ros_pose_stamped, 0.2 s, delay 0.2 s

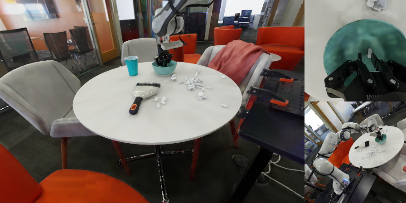R 752 -87 34, -1 -2 -100, 28 96 -3, 30. Camera 175 616 347, 60 -59 -54, -73 -68 -6
pose: {position: {x: 0.7520, y: -0.0872, z: 0.0335}, orientation: {x: -0.141, y: -0.990, z: 0.013, w: 0.004}}
gripper: {position: 0.0302}

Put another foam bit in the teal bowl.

pose: {position: {x: 0.7561, y: -0.0883, z: 0.0333}, orientation: {x: -0.145, y: -0.989, z: 0.001, w: 0.000}}
gripper: {position: 0.0297}
